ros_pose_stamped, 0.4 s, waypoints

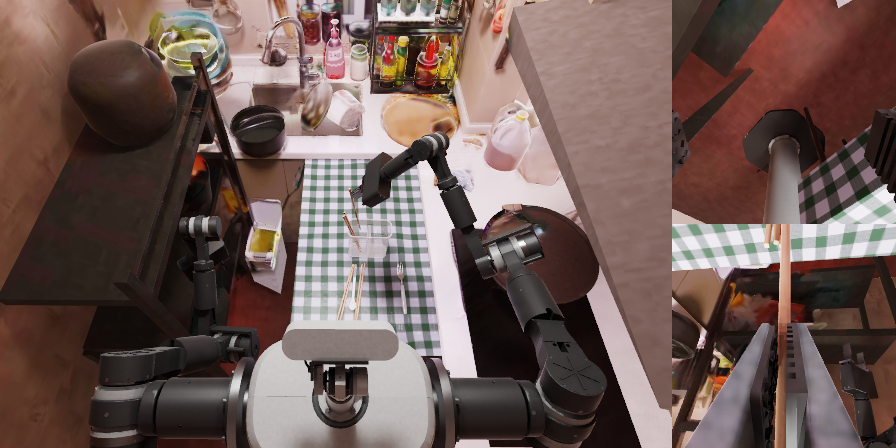R 629 -50 381, 13 56 -82, -99 13 -7, 5. L 479 424 147, 1 0 -100, 65 -76 1, 80. Camera -132 1 1359, 56 1 -83, 0 -100 -1
right_pose: {position: {x: 0.6286, y: -0.0496, z: 0.3813}, orientation: {x: -0.635, y: 0.711, z: 0.171, w: 0.247}}
right_gripper: {position: 0.0045}
left_pose: {position: {x: 0.4793, y: 0.4238, z: 0.1467}, orientation: {x: 0.937, y: 0.349, z: 0.003, w: 0.002}}
left_gripper: {position: 0.0800}

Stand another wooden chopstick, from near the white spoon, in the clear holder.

right_pose: {position: {x: 0.6406, y: -0.0502, z: 0.3836}, orientation: {x: -0.609, y: 0.733, z: 0.188, w: 0.238}}
right_gripper: {position: 0.0000}
